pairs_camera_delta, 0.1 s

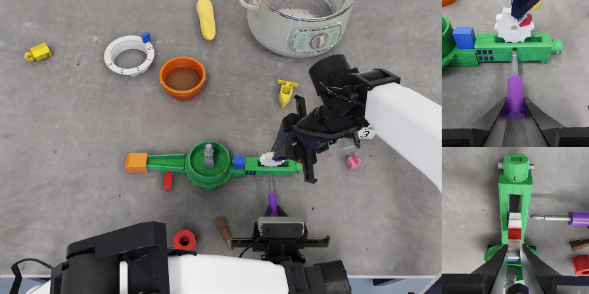R 105 13 700, -50 40 77, -1 89 -46, 12. L 100 123 696, -1 -54 84, 100 0 2, 16. Camera 706, 2 -46 -89

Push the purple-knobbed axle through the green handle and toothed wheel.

R: position x=+0 y=+4 z=+10 rotation rx=-0.1 ry=+0.0 rz=-0.1 grip=-12 | L: position x=+0 y=+0 z=+0 grip=-16
